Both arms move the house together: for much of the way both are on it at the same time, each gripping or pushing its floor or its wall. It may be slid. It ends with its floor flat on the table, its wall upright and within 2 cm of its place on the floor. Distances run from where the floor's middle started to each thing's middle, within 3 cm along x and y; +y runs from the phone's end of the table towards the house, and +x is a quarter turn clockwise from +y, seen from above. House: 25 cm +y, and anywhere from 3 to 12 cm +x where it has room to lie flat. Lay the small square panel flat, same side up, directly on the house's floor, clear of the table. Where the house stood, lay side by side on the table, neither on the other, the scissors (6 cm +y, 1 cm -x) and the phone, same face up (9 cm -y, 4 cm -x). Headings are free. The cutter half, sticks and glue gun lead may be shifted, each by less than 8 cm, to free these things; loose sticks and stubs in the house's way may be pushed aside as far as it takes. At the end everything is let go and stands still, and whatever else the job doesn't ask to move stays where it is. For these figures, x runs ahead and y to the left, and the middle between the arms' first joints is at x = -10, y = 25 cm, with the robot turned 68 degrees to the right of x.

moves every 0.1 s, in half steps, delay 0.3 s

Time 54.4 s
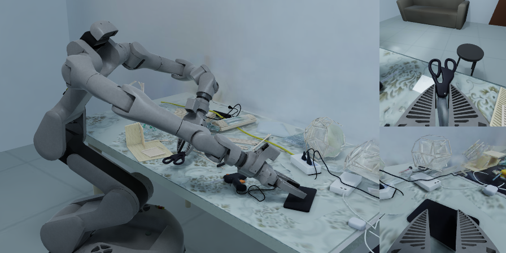C520 R600688603586551507508500400063e445615604 L492680668467568435411500546029e493613803

L475524503
L484524502
L488522502
L490518502
L492514501
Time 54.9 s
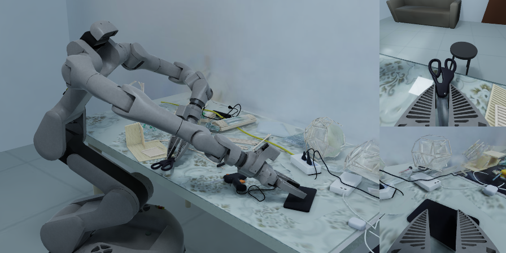C520 R600688603586551507508500400063e445615604 L482687669463568437414501551029e491617804

L494512500
L494510500
L496510499
L496510499
L496510499
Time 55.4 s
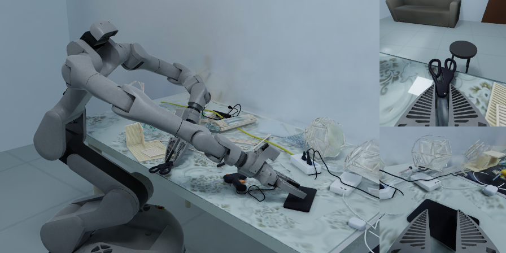C520 R600688603586551507508500400063e445615604 L481691669463568437414500551029e491619804

L496506501
L498504501
hold
hold
hold
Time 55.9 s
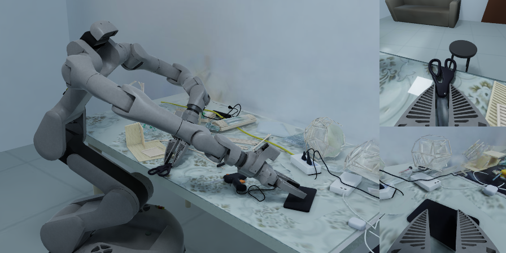C520 R600688603586551507508500400063e445615604 L480693670462568437414500552029e490620804

L500500500500500500529
L500500500500500500529
L500500500500500500519
hold
hold
hold
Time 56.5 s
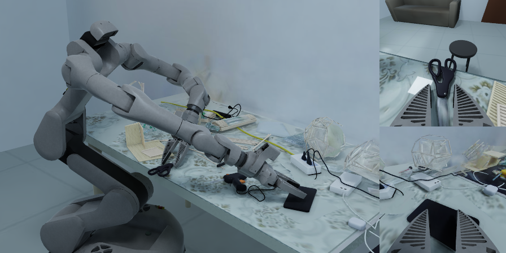C520 R600688603586551507508500400063e445615604 L480693670463568437414500551054e490620804

hold
L505472509
L510442516
L528432541
L539436565
L542448568
L537458561
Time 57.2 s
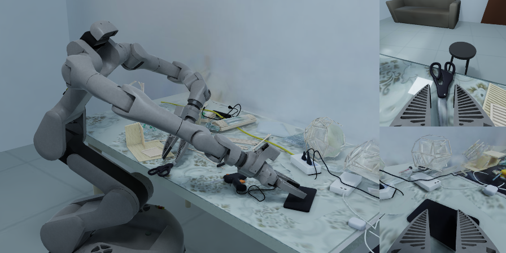C520 R600688603586551507508500400063e445615604 L481686672462568437414500552055e489616807

L524478536
L511492513e492500507
L501496502e496508501
L496504501
L499504503
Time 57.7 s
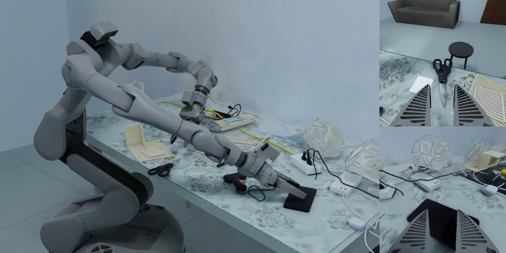C520 R600688603586551507508500400063e445615604 L489676684463568437414501552055e485605814

hold
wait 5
R499510498
R500518494
R499516496
R498514501
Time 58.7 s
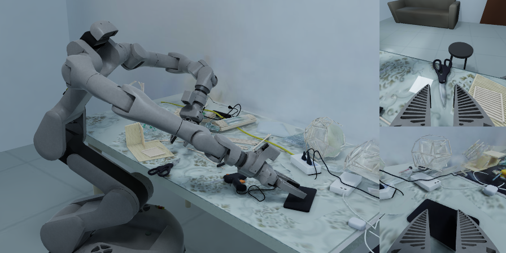C520 R600688603586551507508500400063e445616605 L488676685462568437414500552055e484606815

R501514502
R501514502
R499508503
R497512503
R497516503
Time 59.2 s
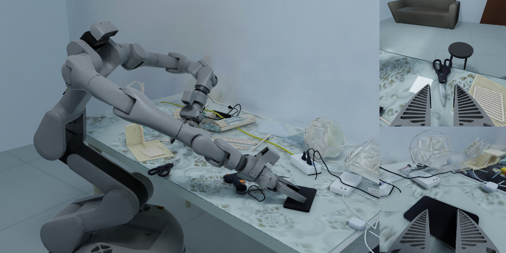C520 R600691602586551507508500400063e446618606 L488676685462568437414501552055e484606815

R497518503
R495522504
R493522505
R491520503
R489520504
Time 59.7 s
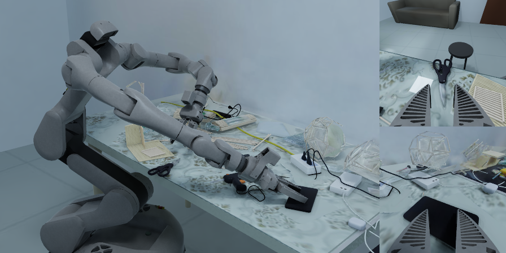C520 R601691602587550506507500400063e446619607 L488676685462568437414501552055e484606815

R489520504
R489520504
R491520503
R491520503
R491520503
R487520500499502504500
R484520497
R478520491499506504500
R476520486499508504500
R471520479500512506500
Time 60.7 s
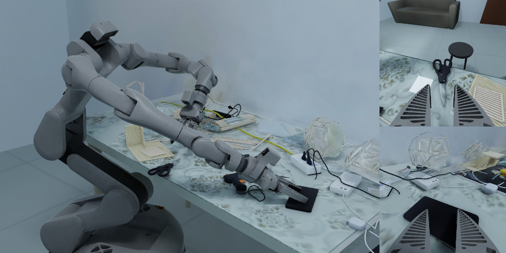C520 R601691602587549506507500400063e446619607 L488676685462568437414501552055e484606815

R467520474500516506500
R464520473500516506500
R464520473500516506500
R464520473500518506500
R464520473500518506500
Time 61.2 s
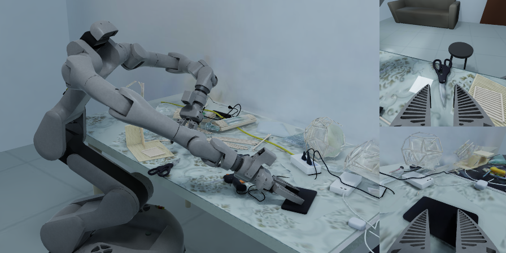C520 R597691598587549498498500400063e443617603 L488676685462568437414501552055e484606815

R465520474502518506500
R500500500500500500500
R500500500500500500500
R503504501
R501506504
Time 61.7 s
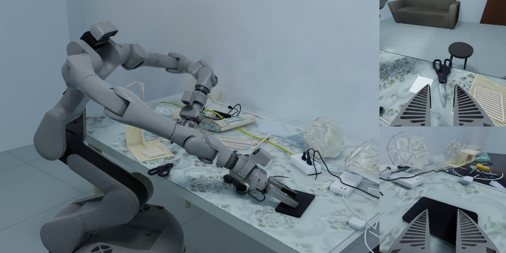C520 R593691594586550488486500401063e440616600 L488676685462568437414501552055e484606815

R501504504
hold
hold
R496508501
R494512502
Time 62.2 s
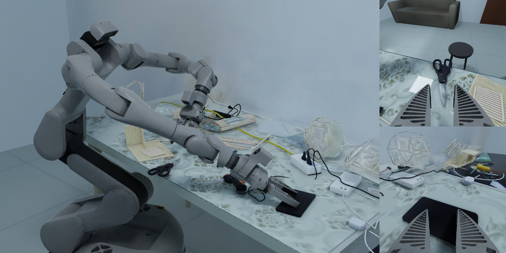C520 R594691594586550487485500401063e440616600 L488676685463568437414501552055e484606815

R491514499
R489514498501502502500
R485514495501504502500
R484514491501506502500
R480514486501508504500
R477514485501508504500
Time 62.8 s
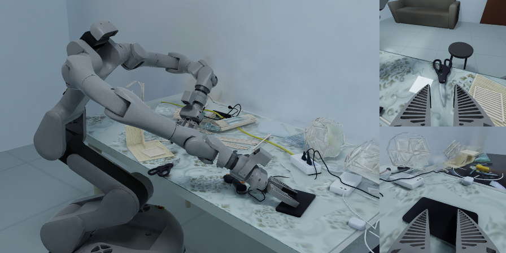C520 R593691594586549487485500401063e440617600 L488676685463568437414501552055e484606815

R477514483499508504500
R476514481499508504500
R477514483501508504500
R476514481501508504500
R476514481502510506500
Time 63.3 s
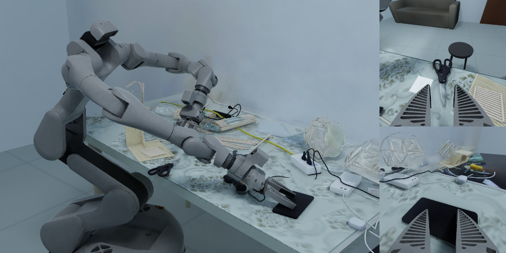C520 R591691591585549482479500402063e438616599 L488676685463568437414501552055e484606815

R476514481502510506500
R475514484499508504500
R475514484499508504500
R475514484501508504500
R476514481501508504500
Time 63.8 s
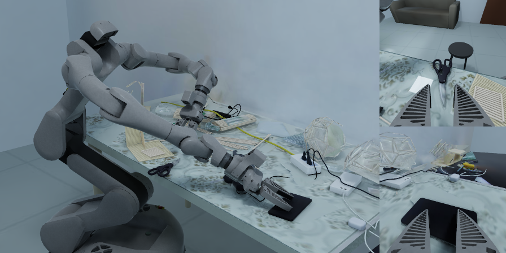C520 R587691587583550476472501404063e436616597 L488676685463568437414501552055e484606815

R476514481502510506500
R476514481502510506500
R475514484501508504500e488512496
R475514484501508504500e486512497
R475516484499508504500
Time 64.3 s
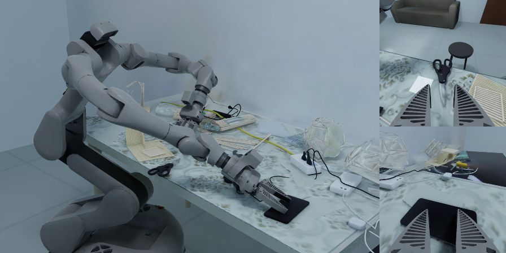C520 R583691583581550470465501406063e435616596 L488676685463568437414501552055e484606815

R477514483499508504500
R477514485501508504500
R477514485501508504500
R476514486501508504500
R475514484501510504500
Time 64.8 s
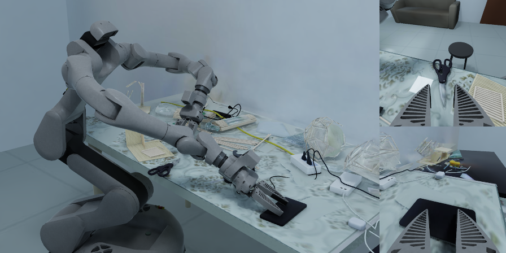C520 R579691579578551465459500409063e433617595 L488676685463568437414501552055e484606815

R477514483501510504500
R477514485503508503500
R476514486503508503500
R475514484501508504500
R476514486501508504500
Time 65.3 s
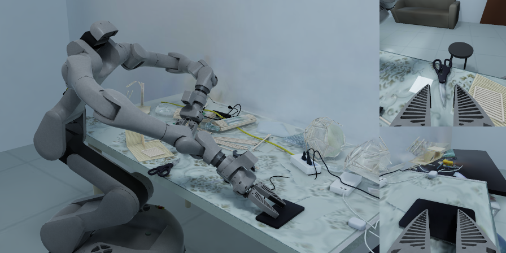C520 R576691575575552459453500412063e432617595 L488676685463568437414501552055e484606815

R475514484501510504500
R481514490501506504500
R485514493501504504500
R482514492503506503500
R481514490503506503500
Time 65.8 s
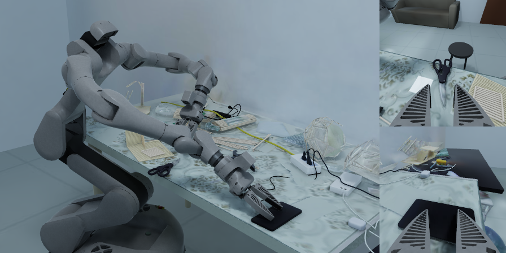C520 R572691572572553455447500415063e431616594 L489676685463568437414501552055e484606815

R485514495
R485514495501504502500
R485514493
R485514493501504504500
R485514493501504504500
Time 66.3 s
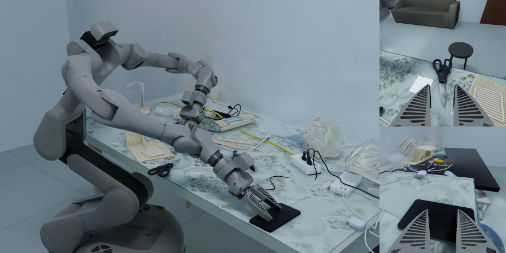C520 R571691570571553453445501417063e430616594 L489676685463568437414501552055e484606815

R485514495
R487514498
R489514500
R489514500
R489514500
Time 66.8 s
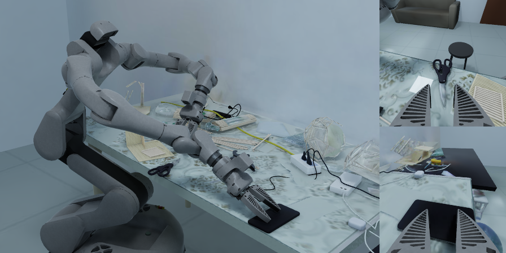C520 R569691568570553452443501418063e430616594 L489676685463568437414501552055e484606815

R489514500
R492514501
R492514501
R490514502
R492490501
R491464499
R501464491505486502540
R515470482507472502540
R512484470510468503528
R510490464508466504509
R508492465508468504500
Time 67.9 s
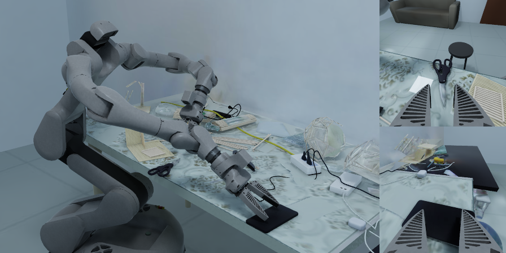C520 R569688569572556459449502414091e427613591 L489676685463568437414501552055e484606815

R506494470505474502500
R506494476504480501500
R504496488503488501500
R503498490501492502500
R504502494501492502500
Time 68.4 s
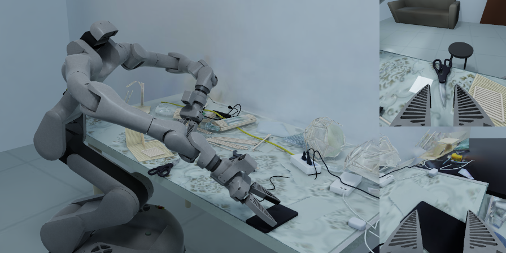C520 R571687564578560484474509404108e424609589 L489676685463568437414501552055e484606815

R504504492500492500500e511512507
R502508495501490502500e512514509
R499516496503492503500
R501510497
hold
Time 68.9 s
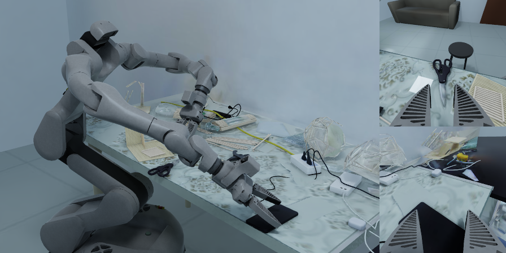C520 R573687562579561492482510402108e426610590 L489676685463568437414501552055e484606815

hold
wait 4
R497508503
R496514506
R497514503500498500500
R498510501
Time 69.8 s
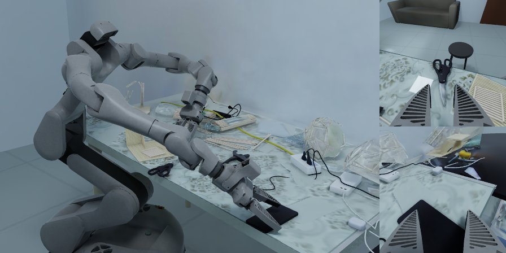C520 R572689562578562495485511402108e428611591 L489676685463568437414501552055e484606815

R500506500
R500508500
R500510500
R500512500
R500512500
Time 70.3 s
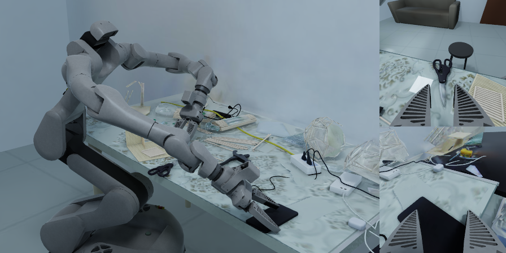C520 R572691563578562496486511402108e428612592 L489676685463568437414501552055e484606815

R497508499
R496508501
R496508501
R496508501
R496508501
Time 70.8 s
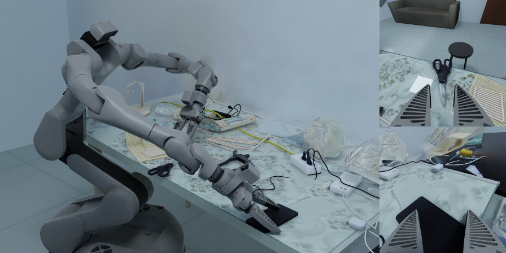C520 R573692562579561495486511402108e428613592 L489676685463568437414501552055e484606815

R496508501
R496508501
R496508501
R493508505
R488510507500496500500
R481510511501492502500
R477510513499492504500
R469510515499490504500
R461510516500486506500
R456510514500486506500
R500500500500500500500
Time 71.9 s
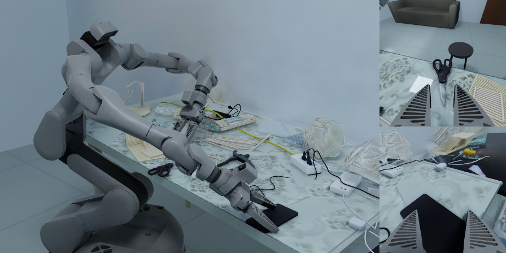C520 R570692565579561499490511401109e426613591 L489676685463568437414501552055e484606815

R500500500500500500500
R502502506
R511500496
R509500495
R504502501
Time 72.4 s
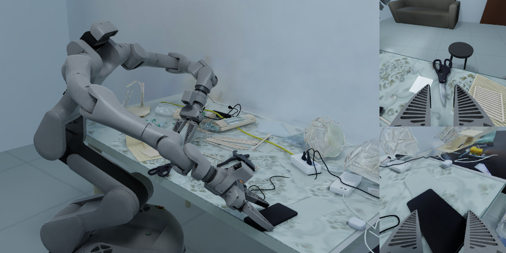C520 R567692567578562504497511401109e423612589 L489676685463568437414501552055e484606815

hold
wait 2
R497498503
R496496506
R491498505501498502500
R487498505501496502500
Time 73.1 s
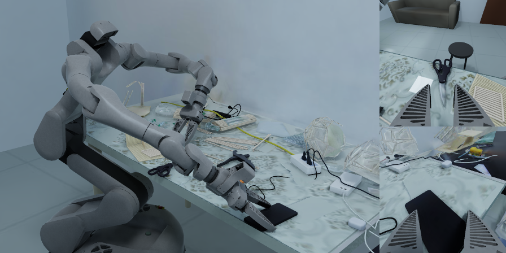C520 R568692567578562504496510401109e425612590 L489676685463568437414501552055e484606815

R482498504501494502500
R478498504499494503500
R478500504499494503500
R479498506499492503500
R477500506499492503500
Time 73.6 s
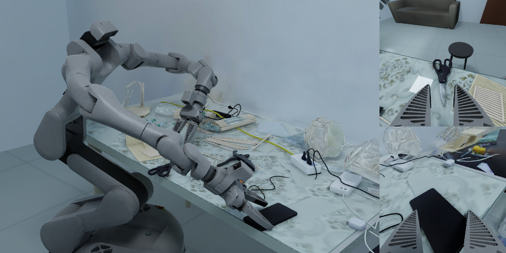C520 R565692569577563507499512401109e423611589 L489676685463568437414501552055e484606815

R477498506499494503500
R477498506499494503500
R479498506499492503500
R479500506499492503500
R479500506499494503500
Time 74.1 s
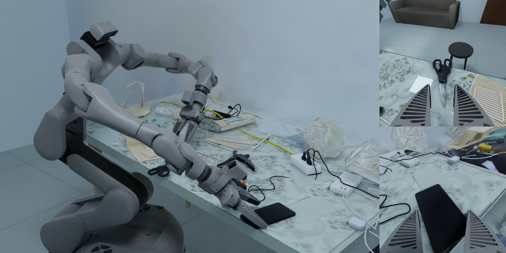C520 R560692571576564511505512401109e419610588 L489676685463568437414501552055e484606815

R481498505499496503500
R482498504499496503500
R489498504
R492498501498496501500
R496486495
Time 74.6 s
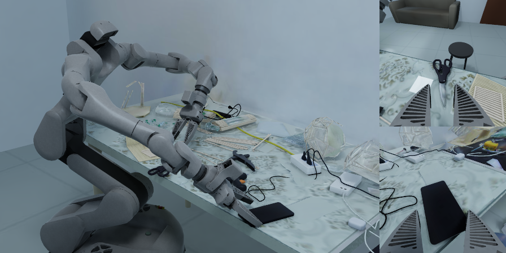C520 R555692573574566515510512401109e417608586 L489676685463568437414501552055e484606815

R500472489496496501500
R496478489491486505500
R493490492489476506500
R496496495492484503500e517506506
R499496496491484503500e519506506
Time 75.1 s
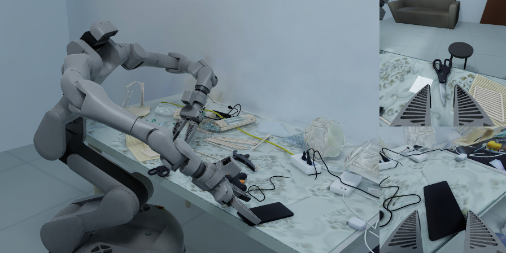C520 R554690574572567518515510402109e417607586 L489676685463568437414501552055e484606815

R487510498490478508500
R493506498491482505500
R496502499491482505500
R491502499489480506500
R499498498492488503500
